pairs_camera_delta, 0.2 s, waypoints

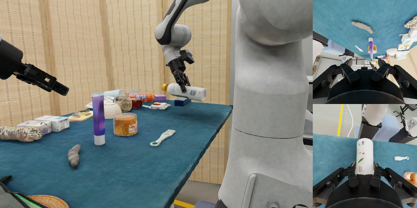R 142 -64 1105, 29 91 -29, -48 -12 -87, 54. L -249 -36 580, 59 44 68, -71 -14 69, 85. Camera 270, 0 -98 -20

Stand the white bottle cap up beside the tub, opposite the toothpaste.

R: position x=-39 y=-10 z=-48 rotation rx=-11.1 ry=-17.8 rz=+17.8 grip=-14 | L: position x=+0 y=+0 z=+0
